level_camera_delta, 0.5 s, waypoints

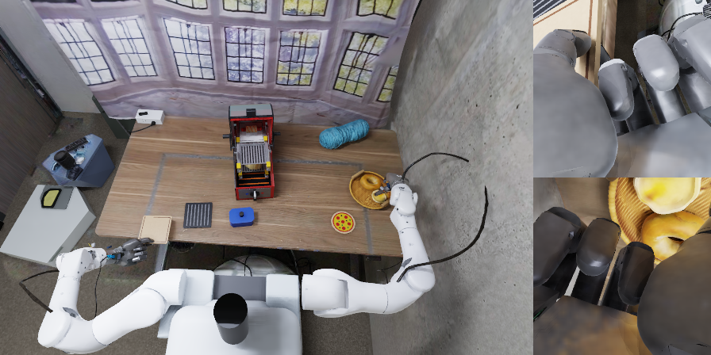R 565 1252 695, -3 100 1, -63 -1 -77, 76, tips -55 -122 237, -53 -213 238, -15 -137 142, 7 -135 145, 23 -142 130. L -458 1297 454, 92 8 39, -5 99 -10, 3, tips -32 157 225, -32 170 226, -12 139 145, 10 140 147, 28 145 133. Camera 1350, 2 86 52, 100 -2 0

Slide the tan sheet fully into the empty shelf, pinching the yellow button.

R432483499503504532503t500500500i500500500 L538451517500497501497m500500500
